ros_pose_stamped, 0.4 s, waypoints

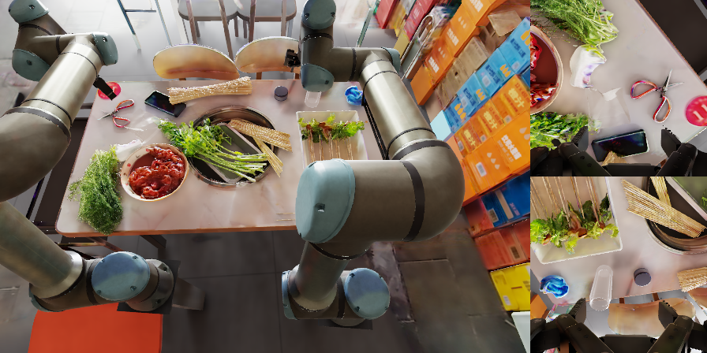R 663 -148 288, 41 -4 -91, 11 99 1, 88. L 586 528 222, 13 -9 -99, 62 79 0, 88. Camera -82 -47 958, 46 1 -89, 6 -100 2
right_pose: {position: {x: 0.6633, y: -0.1484, z: 0.2882}, orientation: {x: 0.054, y: 0.976, z: -0.008, w: 0.212}}
right_gripper: {position: 0.0876}
left_pose: {position: {x: 0.5863, y: 0.5277, z: 0.2215}, orientation: {x: 0.326, y: 0.942, z: -0.024, w: 0.076}}
left_gripper: {position: 0.0876}

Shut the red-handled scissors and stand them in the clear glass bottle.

right_pose: {position: {x: 0.5855, y: -0.2383, z: 0.3401}, orientation: {x: 0.043, y: 0.976, z: -0.010, w: 0.215}}
left_pose: {position: {x: 0.6402, y: 0.5670, z: 0.1340}, orientation: {x: 0.588, y: 0.809, z: -0.008, w: 0.011}}
